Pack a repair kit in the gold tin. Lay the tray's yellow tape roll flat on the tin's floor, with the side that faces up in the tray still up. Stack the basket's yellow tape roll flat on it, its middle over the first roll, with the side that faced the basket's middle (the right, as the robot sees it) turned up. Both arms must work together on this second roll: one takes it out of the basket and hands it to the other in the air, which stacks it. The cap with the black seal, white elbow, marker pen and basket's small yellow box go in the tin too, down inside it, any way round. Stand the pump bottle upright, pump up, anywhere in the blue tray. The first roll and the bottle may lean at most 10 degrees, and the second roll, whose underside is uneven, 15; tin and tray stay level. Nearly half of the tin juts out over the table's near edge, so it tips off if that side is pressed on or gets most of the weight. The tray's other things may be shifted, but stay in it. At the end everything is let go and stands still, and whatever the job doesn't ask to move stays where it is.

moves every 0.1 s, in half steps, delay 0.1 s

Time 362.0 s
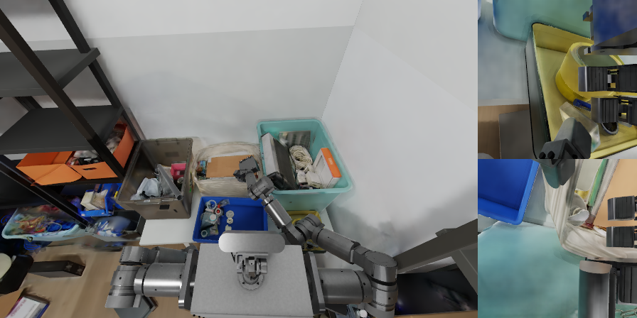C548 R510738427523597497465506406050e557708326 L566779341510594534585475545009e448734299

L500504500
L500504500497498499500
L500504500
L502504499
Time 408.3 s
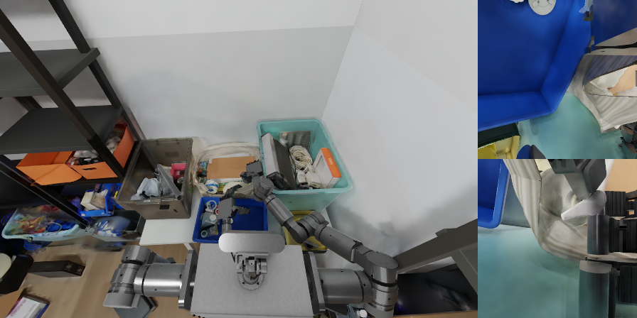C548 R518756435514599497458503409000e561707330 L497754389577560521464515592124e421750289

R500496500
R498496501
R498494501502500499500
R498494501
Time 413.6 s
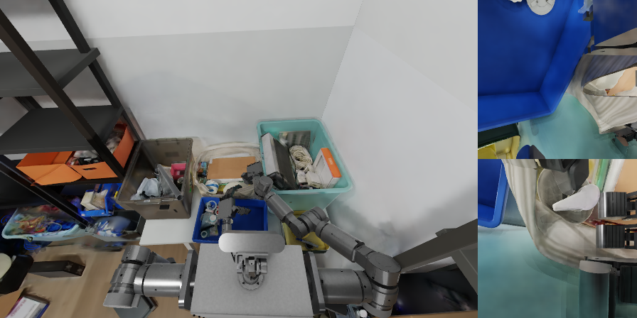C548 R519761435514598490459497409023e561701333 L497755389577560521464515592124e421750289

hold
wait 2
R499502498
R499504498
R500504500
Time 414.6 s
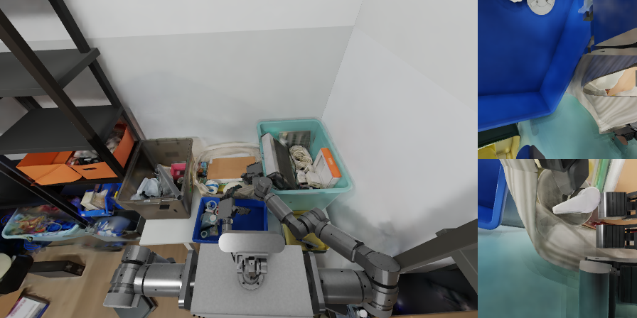C548 R519761435514599491459498409023e561702332 L497755389577560521464515592124e421750289

R502506499
R500500500
R500500500
hold
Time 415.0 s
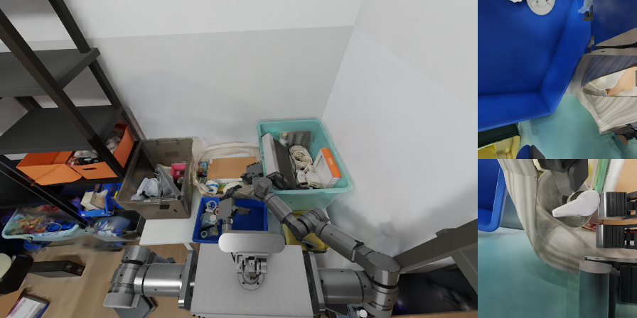C548 R518761435513599492459498409023e561702332 L497755389577560521464515592124e421750289

hold
hold
R500496500
R502492499
R502494499497500499500
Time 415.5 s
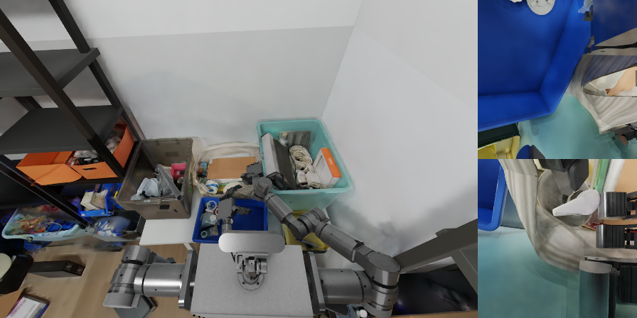C548 R518761435513599491459498409023e561702332 L497755389577560521464515592124e421750289

R502500499
hold
hold
hold
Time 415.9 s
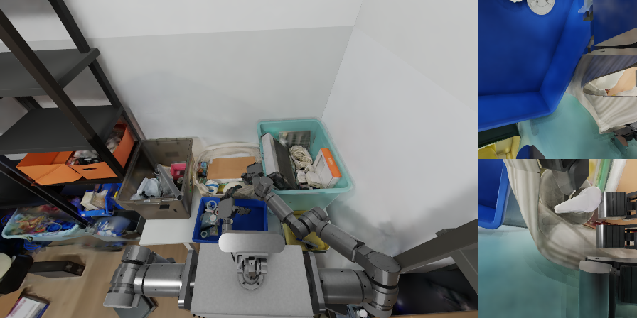C548 R519761434514598490459497409023e562702332 L497755389577560521464515592124e421750289

hold
R502498499
R504498498
R504500498499502498500e501498502
Re496492502
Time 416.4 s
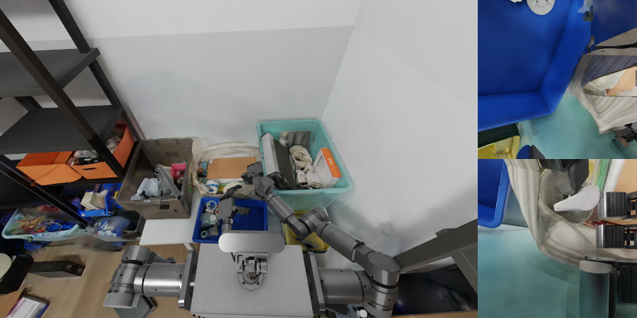C548 R519760434514599490459497409023e563704332 L497755389577560521464515592124e421750289

hold
hold
R500500500500500500494
R502502499500500500494
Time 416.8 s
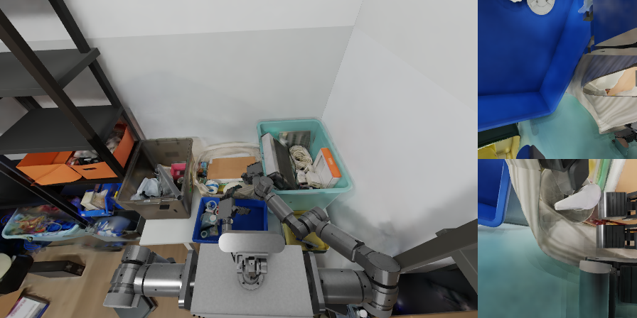C548 R520760434515598490458497409022e562702332 L497755389577560521464515592124e421750289

R500502500500500500495
R500502500
hold
hold
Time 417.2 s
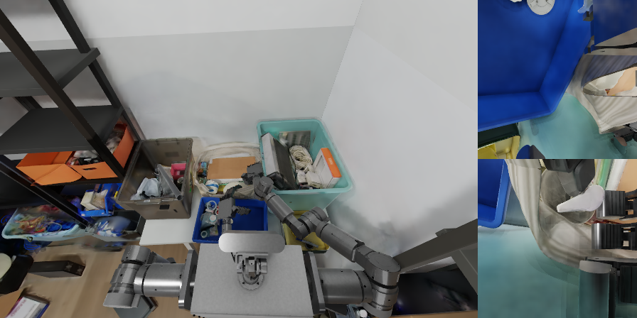C548 R520761434515598490458497409014e562703332 L497755389577560521464515592124e421750289

hold
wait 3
R498496501
R496488502
R494484501501498502500
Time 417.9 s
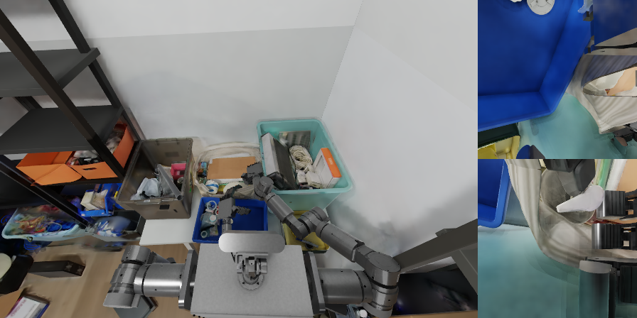C548 R520761434515598489458497409014e562703332 L497755389577560521464515592124e421750289

R494482501e511516499
R493484499501500502500
R496484500503500501500
R498490501
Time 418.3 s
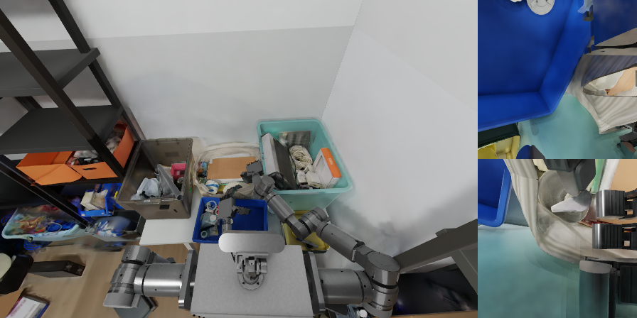C548 R519756434515599491459498409014e563704332 L497755389577560521464515592124e421750289

hold
hold
hold
hold
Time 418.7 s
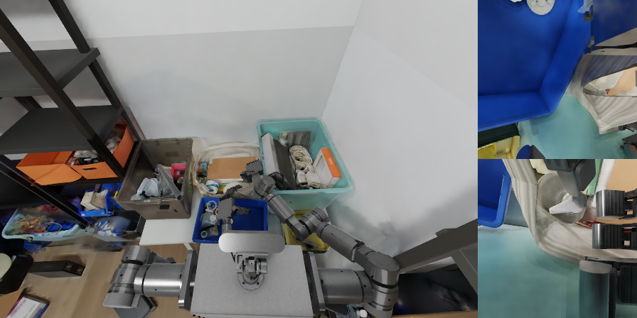C548 R518755435514599492459498409014e563705332 L497755389577560521464515592124e421750289

R502504499500500500512
R503508496499502498512
R504508496497502499506
R504506498
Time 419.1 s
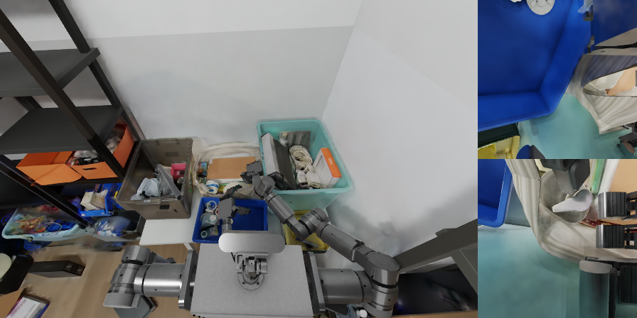C548 R519757434515598491459498409023e563705332 L497755389577560521464515592124e421750289

R499504498
hold
hold
R500502500
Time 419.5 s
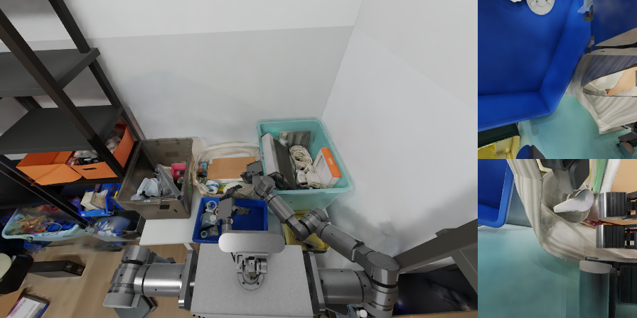C548 R519757434514598490459497409023e563705332 L497755389577560521464515592124e421750289

R503506501
R503506501
R502506499
R500504500
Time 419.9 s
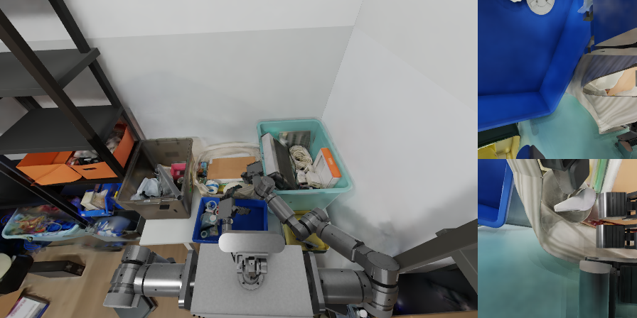C548 R519758434514599490458497409023e563706332 L497755389577560521464515592124e421750289

R500506500
R502504499
R502504499
R499504498e496488502
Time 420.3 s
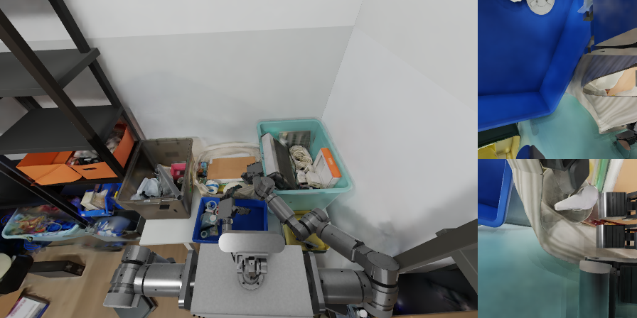C548 R519759434514599491458497409023e564706332 L497755389577560521464515592124e421750289

R500506500e495486503
R501504502e491490500
R500504500
R500504500
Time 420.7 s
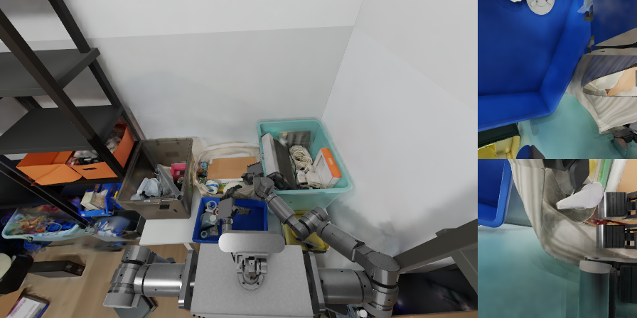C548 R520761434515598490458497409023e564705332 L497755389577560521464515592124e421750289

R500504500
hold
hold
hold
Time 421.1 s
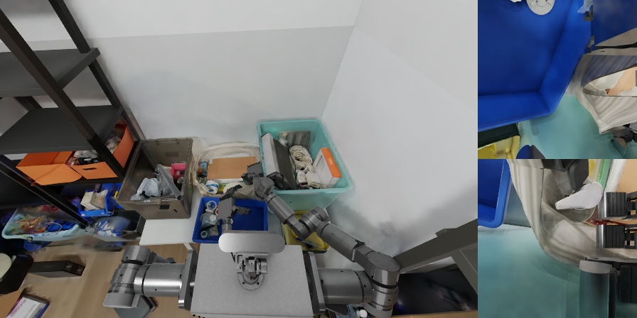C548 R520761434514599490458497409023e564705332 L497755389577560521464515592124e421750289

hold
R500500500497500499492
R503500501496500497493
R501500502501500497494
R499500503506500499493
R499500503505498497500e500508496
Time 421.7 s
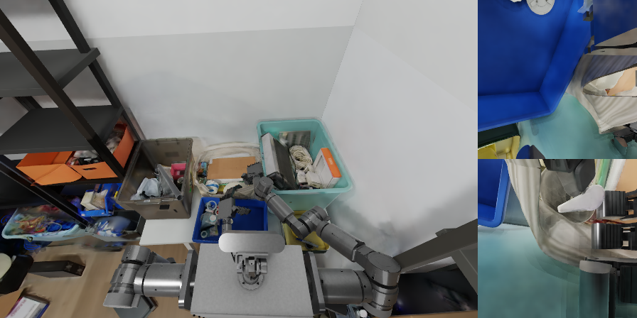C548 R520761434515598491458498409011e562703333 L497755389577560521464515592124e421750289

R499500503504500498505
hold
hold
Re503502501
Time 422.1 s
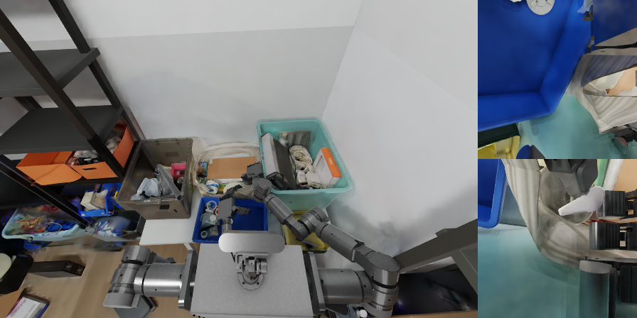C548 R519761434515599493458500409009e562704332 L497755389577560521464515592124e421750289

Re503502501
hold
hold
hold
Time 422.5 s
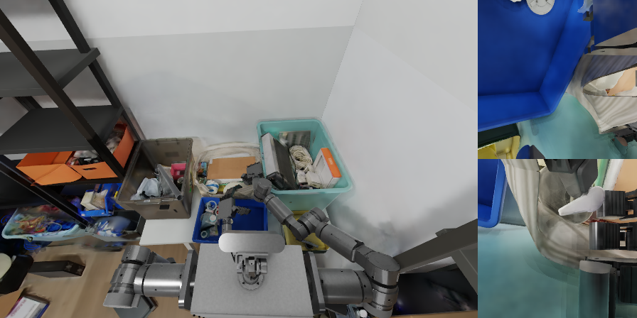C548 R519761434516599493458500409009e562704332 L497755389577560521464515592124e421750289

hold
R497498499504498498500e505516497
R496494500506498499500e506520495
R492492502507500501500
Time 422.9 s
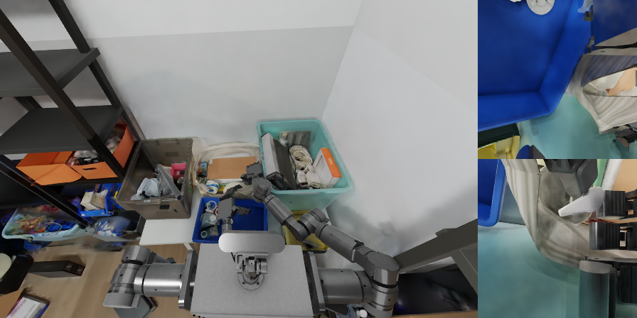C548 R519760434517598495459502409009e562704331 L497755389577560521464515592124e421750289

R493492504506500499500
R496494502
hold
hold
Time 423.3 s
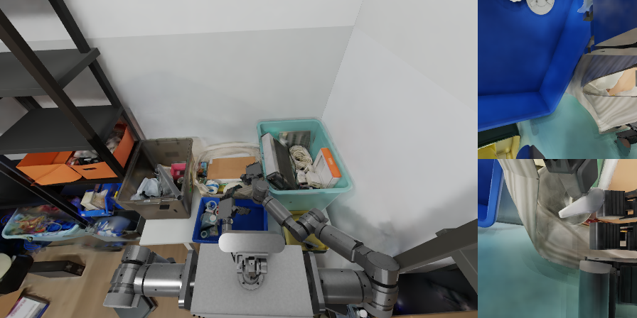C548 R519760435518598498459505409009e561704331 L497755389577560521464515592124e421750289

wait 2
R496492502
R495484503501500502500
R494480501
R493482499502502504500
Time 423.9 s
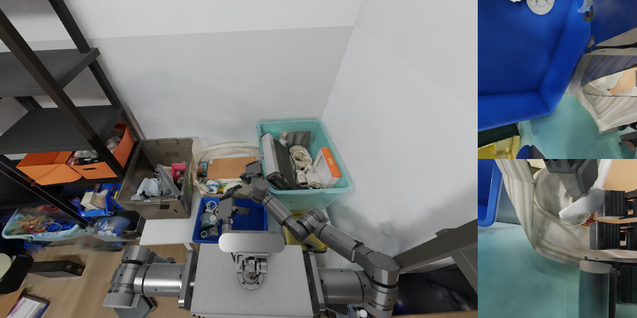C548 R518758435518598499459506409009e561704331 L497755389577560521464515592124e421750289

R494484501
R495482503
R496490502
hold
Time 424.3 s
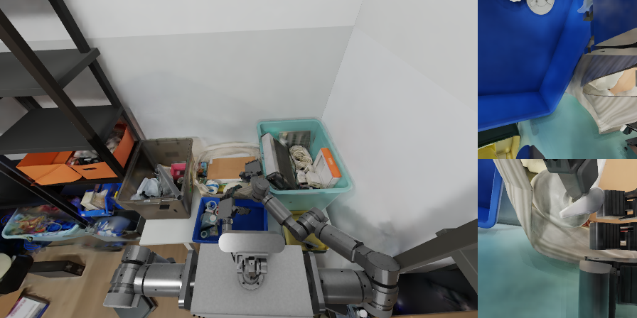C548 R517754435516599499458506409009e561704331 L497755389577560521464515592124e421750289

hold
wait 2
R497488499506500499500
R496474500508500498500
R494470501508500498500
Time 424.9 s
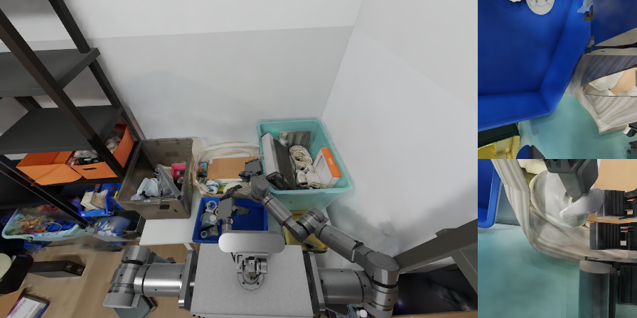C548 R517752436516599501458508409009e561704331 L497755389577560521464515592124e421750289

R494470501508500498500
R496472500505500497500
R496472500504500500500
R496470500504500500500
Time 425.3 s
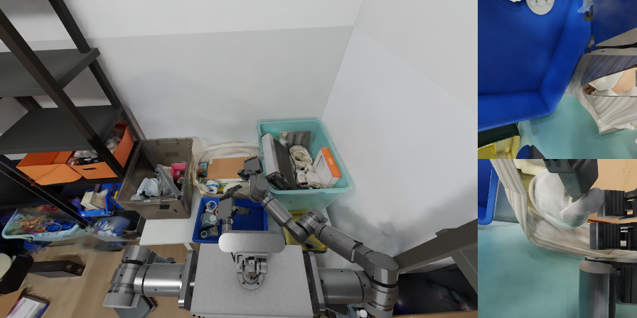C548 R516746436518598506459513410009e561706330 L497755389577560521464515592124e421750289

R497470499504500500500
R497484499
hold
hold
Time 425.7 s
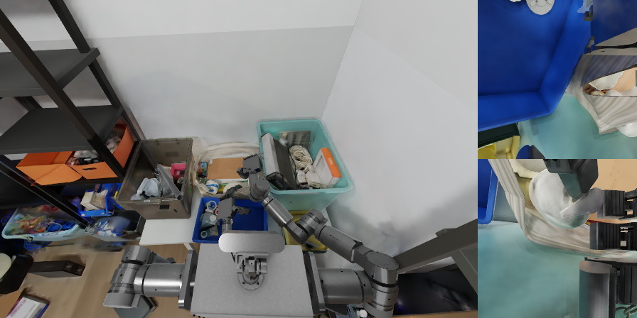C548 R515741435518598509459516410009e561707330 L497755389577560521464515592124e421750289

hold
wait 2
R497484499501500497500
R494468501
R489460501
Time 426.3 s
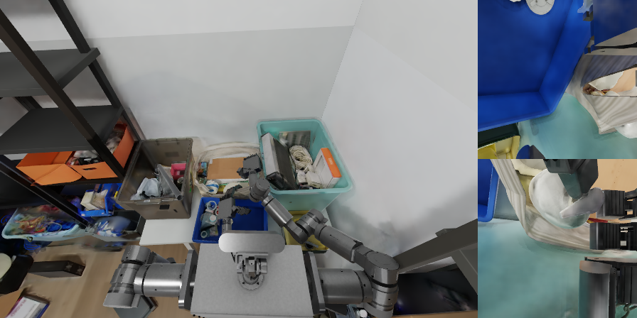C548 R515739435519598509459517410009e561706330 L497755389577560521464515592124e421750289

R491460500502500499500
R493458499
R494456501502500499500
R493454499
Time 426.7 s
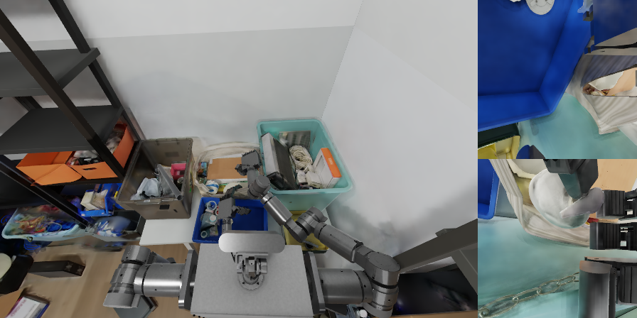C548 R513732436520597510459518411009e560703330 L497755389577560521464515592124e421750289

R495452498502500499500
R496454497
R497454495e507486510
R497456495e508484512
